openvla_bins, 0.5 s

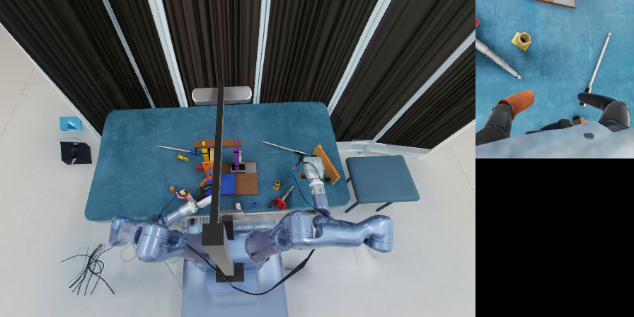R 297 46 1180, -29 10 95, -5 -99 9, 50, tips 1 95 120, -9 137 137, -13 79 74, -29 85 66, -47 88 59. L -132 99 1181, -5 -88 48, 100 -6 1, 32, tips -2 101 114, 14 131 135, 23 76 91, 36 82 76, 55 87 71. Camera 1265, -1 -48 -88

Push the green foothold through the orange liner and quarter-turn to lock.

128 128 128 128 128 128 140 128 128 128 128 128 128 128 128 128 128 128 128 128 128 128 108 160 117 85 122 80 97 128 128 128 128 128 128 128 128 128 128 128 128 128 128 128
